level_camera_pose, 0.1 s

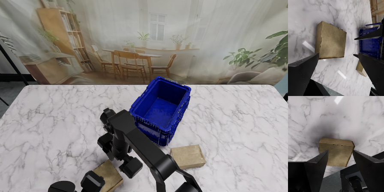R -103 629 233, -19 96 -18, 73 2 -69, 52. L -165 613 142, 24 72 65, 49 -67 56, 83. Camera 707, 0 73 69, 100 0 0
R474657308481596482573502431052 L459653286524572565549433556083

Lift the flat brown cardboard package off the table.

R474658309481596482573501432052 L459653285525570566548431555083
